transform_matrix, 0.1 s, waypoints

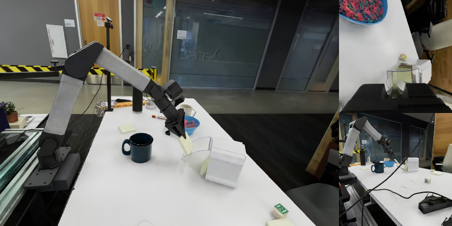R 491 43 120, 65 -10 -75, 65 -45 62, 8. Camera 294 -530 484, 20 90 -40, 98 -18 9
matrix: 0.399 0.647 0.650 0.491 0.889 -0.446 -0.101 0.043 0.225 0.618 -0.753 0.120; gripper: 0.008

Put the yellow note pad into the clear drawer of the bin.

matrix: 0.334 0.702 0.630 0.529 0.908 -0.420 -0.014 0.005 0.254 0.576 -0.777 0.093; gripper: 0.000
